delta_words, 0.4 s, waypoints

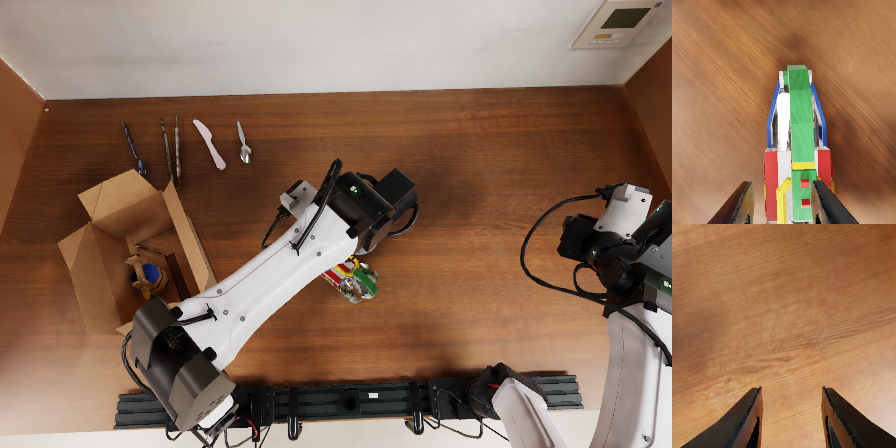R 426 587 228, 20 71 67, 96 1 -29, 30. L -31 606 211, -32 91 27, 66 1 75, 28. Camera 793, 0 93 36, 100 0 0

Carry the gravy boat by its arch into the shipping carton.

R tipaway 0 L right 28 down 15 near 3 ccw 2 open 1
